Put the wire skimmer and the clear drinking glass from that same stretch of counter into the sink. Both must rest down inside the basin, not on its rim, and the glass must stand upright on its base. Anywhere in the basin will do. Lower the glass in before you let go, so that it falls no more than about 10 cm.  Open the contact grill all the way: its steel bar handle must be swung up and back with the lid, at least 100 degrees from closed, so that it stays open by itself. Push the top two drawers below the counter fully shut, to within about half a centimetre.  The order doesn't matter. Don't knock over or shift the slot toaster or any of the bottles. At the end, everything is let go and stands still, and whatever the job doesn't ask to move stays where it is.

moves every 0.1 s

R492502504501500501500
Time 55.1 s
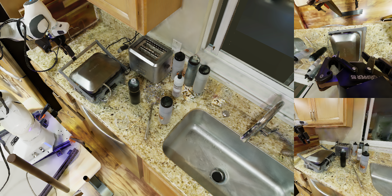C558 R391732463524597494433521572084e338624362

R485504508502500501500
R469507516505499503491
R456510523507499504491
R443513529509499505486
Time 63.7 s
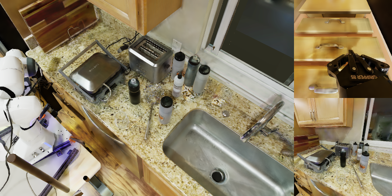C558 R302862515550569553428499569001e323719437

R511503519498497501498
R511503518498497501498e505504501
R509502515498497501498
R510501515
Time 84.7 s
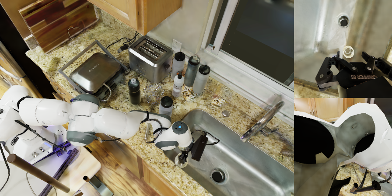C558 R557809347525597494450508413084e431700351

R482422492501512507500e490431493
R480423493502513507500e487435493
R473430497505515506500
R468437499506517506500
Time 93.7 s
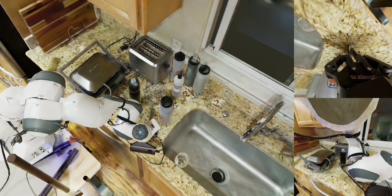C558 R496800375507592538402500519018e412655343

R500466502
R501450502
R503432501
R502420501
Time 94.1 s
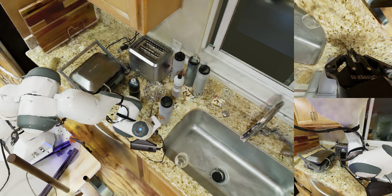C558 R497791376508592538402501518018e409650344

R501412500500503502490
R500408500500504502490
R500406501500504502490
R500406502500504502490
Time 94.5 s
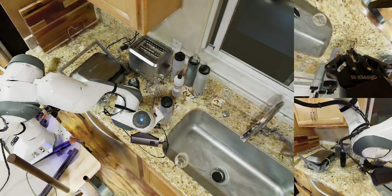C558 R499772375508593537402501519018e399641348

R500406503501504502490
R503406504502505502490
R509410502502509502490
R515416500503513502490
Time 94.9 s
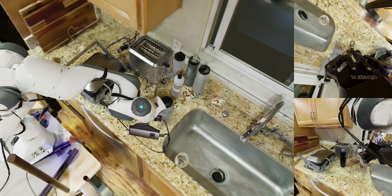C558 R500746374509593535403500523018e388632354

R521431496503519502490
R526444493504523503490
R529460490504526504490
R531471489504527505490
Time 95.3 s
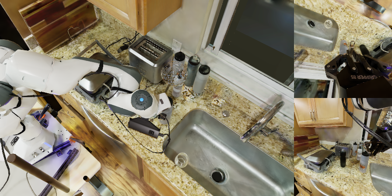C558 R506734371514593533409499541018e385631355

R533479489503528505490
R536485489503528505490
R540490490503528504490
R543493490502528503490
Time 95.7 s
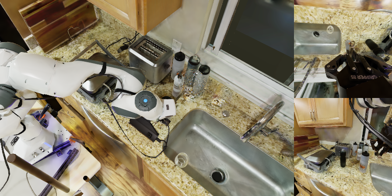C558 R513732366518594530426493567018e388632353

R544498489502529503490
R544502490501529504490
R544512490501529505490
R545520490500528506490
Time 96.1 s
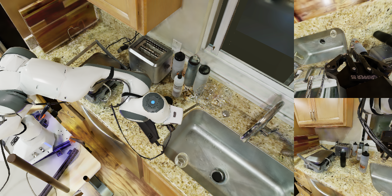C558 R521737361520595525448489585018e395637352

R543536493500526507490
R542549495500523508490
R537559498499519509490
R534564500499515509490
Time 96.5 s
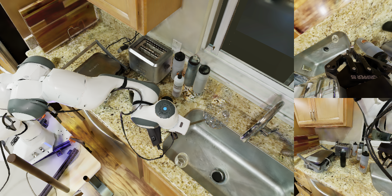C558 R527755359515597520468485594018e407647351

R531565501499513509490
R530565502499511509490
R528563502499510509490
R526562503499509509490
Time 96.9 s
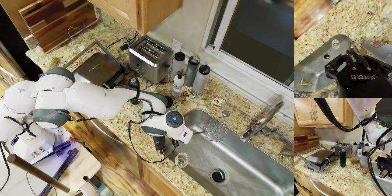C558 R531778359507598519479483596018e419661351

R523560504500508509490
R521558504500508508490
R518556505501507507490
R516555505501506507490
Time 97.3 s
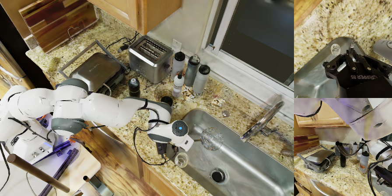C558 R532799360500598520487480597018e427678351

R515552506502505507490
R515551507502505506490
R515545507502503504490
R515540508501502503490
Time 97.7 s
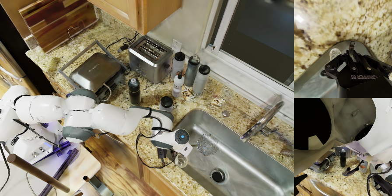C558 R532816361495597522491477597018e431693351

R515532508
R515525508500500502490
R514519507
R514516506499499501490
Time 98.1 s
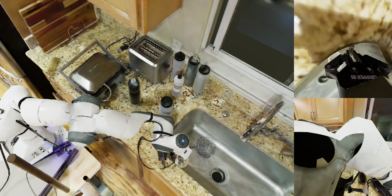C558 R532828362493597524492476597018e432706352

R513512505
R511509504
R508504504
R507499504e497525508
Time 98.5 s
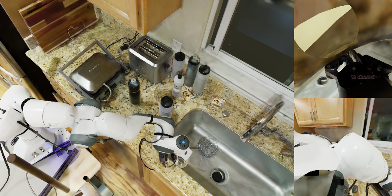C558 R534834362494597524492476597018e431716353

R506495503e498519507
R505492503498498502490
R504491504499499502520
R504491504499499502520
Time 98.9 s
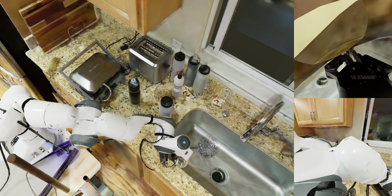C558 R534834363493597524491476597021e431718354

R504492504499499501520
R505494502498500500513
R504496499
R502498498
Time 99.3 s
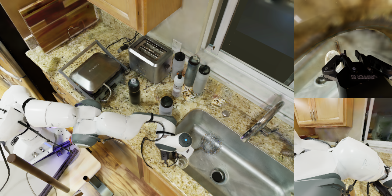C558 R535832364492597523490477597038e431720355

R500499498
hold
hold
hold
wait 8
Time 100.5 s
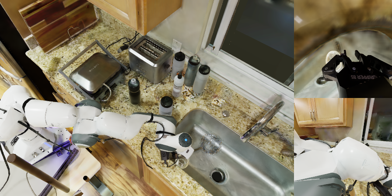C558 R535832363492597522491477597038e431719355

hold
R501491500
R502483499
R502471499
R501461498
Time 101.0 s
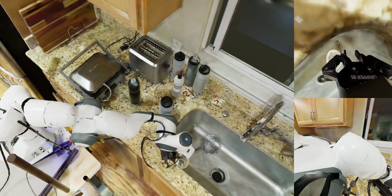C558 R535829363492597522491477597038e431717355

R499453498
R497448498
R495439498499498499500
R493432498498497497500
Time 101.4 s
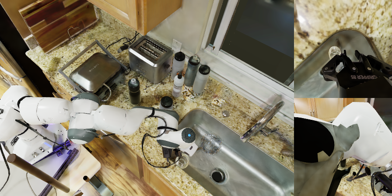C558 R537813361493598521490478597038e431700353

R492425498497495496500
R490421498496494495500
R486420498495493495500
R483421499494492495500
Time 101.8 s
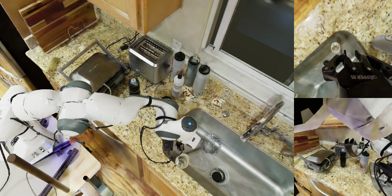C558 R537790360497599516485483598038e428680354

R475424503493491496500
R470427507493490498500
R460432514492489500500
R453436519491488502500
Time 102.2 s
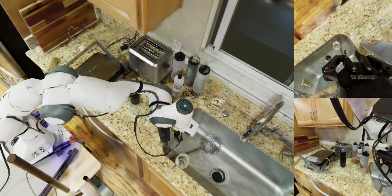C558 R532770362499600510479490597038e421663356

R443443525490488504500
R438448528490488506500
R434453530490489507500
R433456531489491508500
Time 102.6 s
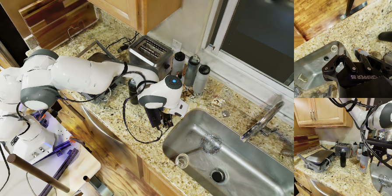C558 R515753371493600498466499594038e407646362

R434460532490491507500
R435462534490491506500
R436465537491491505500
R436467538491491504500
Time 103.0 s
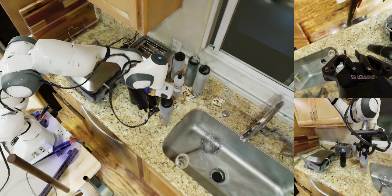C558 R496743383487598488457506590038e395636367

R437471541492491503500
R438474542493491501500
R439478544494491500500
R440481545495492499500
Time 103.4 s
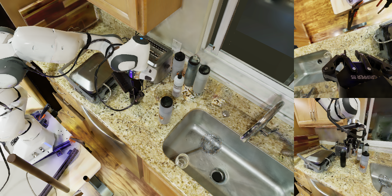C558 R477737397486597479448511585038e382630371

R441484547495492498505
R442486548496492497505
R443488549496491497505
R445489550497491496500
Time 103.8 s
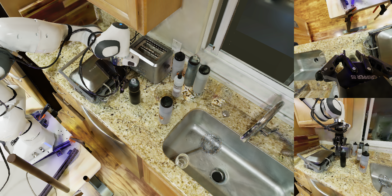C558 R459735411490596474441515579043e370626374

R446489551497491496500
R447489552498491496500
R448489554498492496500
R448489555499492496500
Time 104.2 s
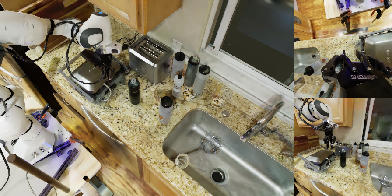C558 R442735426497595469434521572044e361624375

R447489556499492497505
R446488556499492498505
R445488557499492498505
R445488558499492498500
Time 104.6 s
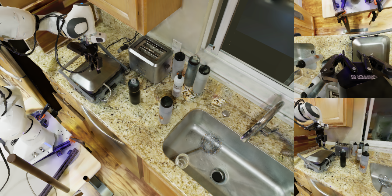C558 R425734441504594466428526565049e355624377

R445487559499492499500
R446486561498492499500
R447486563498492498500
R448489566498492497500
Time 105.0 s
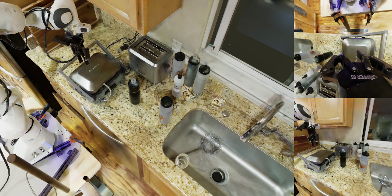C558 R407733455512593464424532557050e354625379

R449494569498493494500
R449498570497494491500
R451502570497496487505
R452506570498497485505
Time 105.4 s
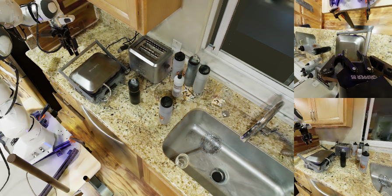C558 R392733471529588463426546549053e358627387

R458509565499499484500
R463512560499500485500
R473517549499501487500
R481522541498502489500e514535556
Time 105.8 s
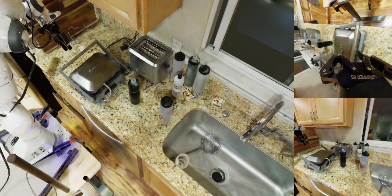C558 R382737483548580464434560546055e364633400

R494527528498503493500
R504530518498503496500
R509525510499503499500
R511520507499503500500
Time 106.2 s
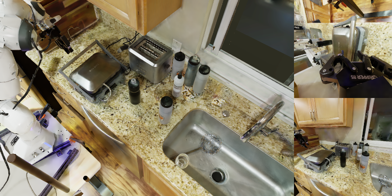C558 R382745485553576462439565545055e366638407

R507511508
R502506509
R498503510501501502500
R497502511501501503500
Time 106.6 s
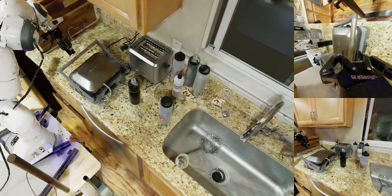C558 R384747485553575461440566545055e367639408

R497502511501501503500
R497502511501501503500
R497502511501501503500
R497502510
R497502507
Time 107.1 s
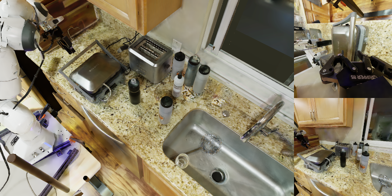C558 R384747487552576461440565546055e367640409

R498502503
R498501500
R499500498
R499499498
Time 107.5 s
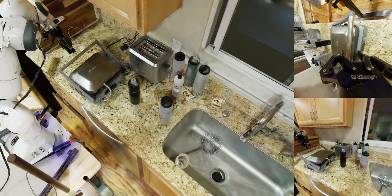C558 R384748488551577461439564547055e368641410

R499498498
R500498498
R501498498
R501498498
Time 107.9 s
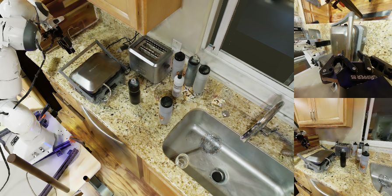C558 R383748488551577461439564547055e368641410

R501498498
R501498499
R501498499
R501498499
R501498499
R501498499
R501498499
R500498499
R500499498
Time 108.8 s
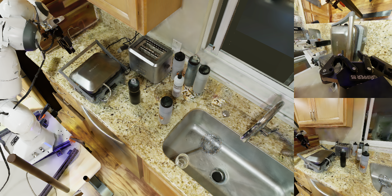C558 R384747488551577461439564546055e368641410

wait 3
R503505496
R506510493
R511516491500500499492
R514520490501500499492
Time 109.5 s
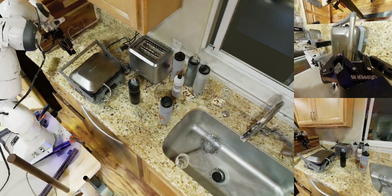C558 R384749486551576460439565546053e368641410

R515523491502500500491
R516525493
R515522495503499499495
R513519497504499499500
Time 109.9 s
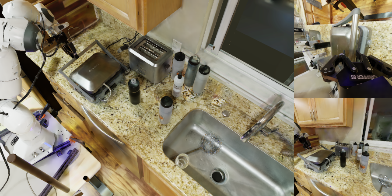C558 R389755482550576458439565545043e370641409

R508514501504499499500
R505509503504499499500
R503506505504499498500
R503505506504499498500
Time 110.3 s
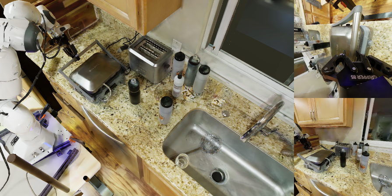C558 R390756481549576458439565545041e370641409

R503505506504499498460
R502505505504499498460
R502504504503499499460
R501503502502500499470
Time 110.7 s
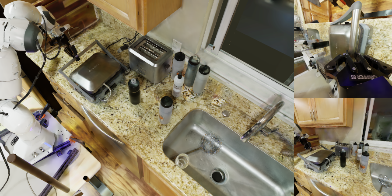C558 R390757482551577461439564546021e370641409

R501501501501500499478
R501501501501500499478
R501501500501500500478
hold
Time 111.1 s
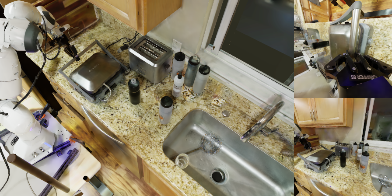C558 R390757482551577461439564546021e370641409

hold
hold
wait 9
R503494499501501503490
R506488497503501505490
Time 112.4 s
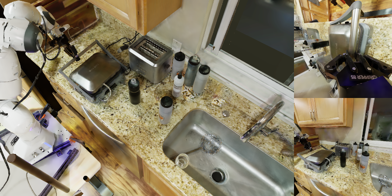C558 R390757482551577462439563547021e370640408

R511475493507500510490
R516462489509500513490
R524448483511499516490
R532436477512498516490
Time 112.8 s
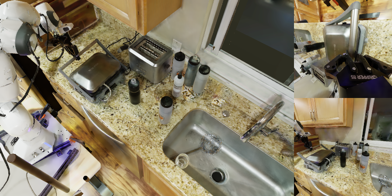C558 R391753481536588470431547555021e368634398

R538432473513498515490
R543432470514497514490
R547435467514497513490
R550438464514497513490
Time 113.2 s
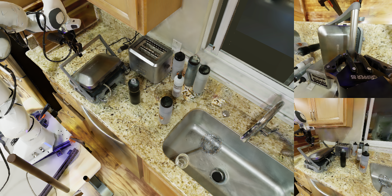C558 R399740475516597484424523561021e356626382

R554443462512497510490
R555449461510497509490
R555457460509497507490
R555463461507497507490
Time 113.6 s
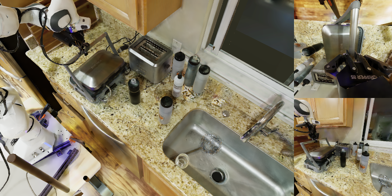C558 R411727466506600496423507563022e347624373

R555470460506497508490
R553475461506496509490
R551482462506496510490
R549486463506496511490
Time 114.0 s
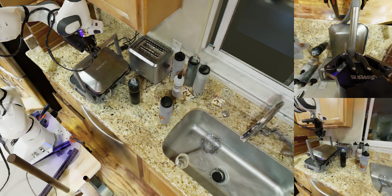C558 R428721454500600503423498564022e347623369

R546492466506496512490
R543495468506495513490
R541500470506495514490
R540503470506495514490
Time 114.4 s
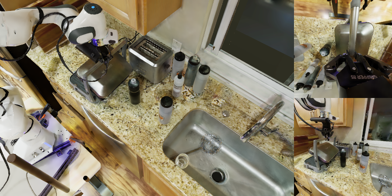C558 R442721442493599511424487564022e352623369

R538506472506495514490
R536508474506494514490
R530508479506494513490
R524507484505494512490
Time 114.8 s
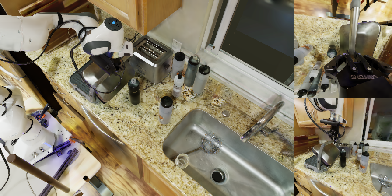C558 R455725432485597516425478563022e362624370

R519506488505494511490
R516505490505494511490
R515505492505494511490
R515506491506494511490
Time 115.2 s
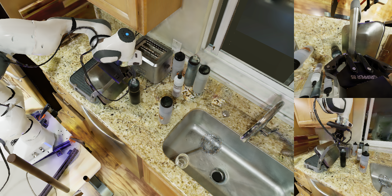C558 R462730427479596520427471562021e371626372

R516508491506494510490
R517509491506494510490
R514508493505494509490
R512505495505494509490
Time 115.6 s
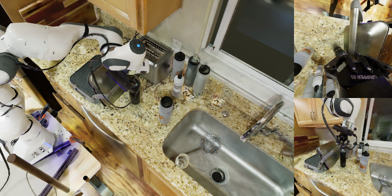C558 R467735423474594523428465560022e378628372

R506499499504494507490
R502495503503494506490
R501494504503495504490
R501494504503495504490
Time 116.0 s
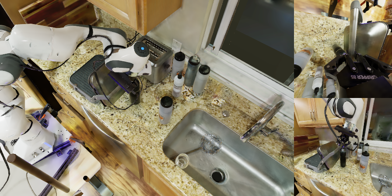C558 R468736422471593524429463560022e381629373

R501494503503495504490
R501494503503495504490
R501494503503495503490
R501494503503495503490
R500497502502498502525
R500500500500500500525
R502494498500500500525
